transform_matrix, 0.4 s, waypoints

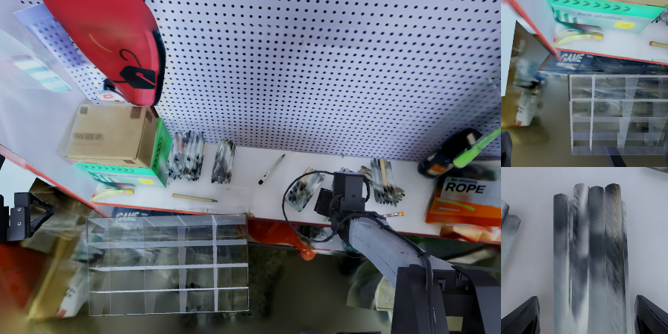R 362 -291 15, 51 -22 -83, -39 -92 1, 65. L 266 358 297, 45 -1 -89, 0 -100 1, 98. Camera 108 -30 706, 48 -2 -88, -5 -100 0
right matrix: 0.767 -0.387 0.513 0.362 -0.315 -0.922 -0.225 -0.291 0.560 0.011 -0.829 0.015; gripper: 0.065
left matrix: 0.895 0.004 0.447 0.266 0.009 -1.000 -0.011 0.358 0.447 0.014 -0.895 0.297; gripper: 0.098

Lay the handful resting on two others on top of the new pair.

right matrix: 0.774 -0.372 0.512 0.368 -0.306 -0.928 -0.212 -0.293 0.554 0.007 -0.832 0.013
left matrix: 0.898 0.008 0.440 0.266 0.011 -1.000 -0.004 0.358 0.440 0.008 -0.898 0.298
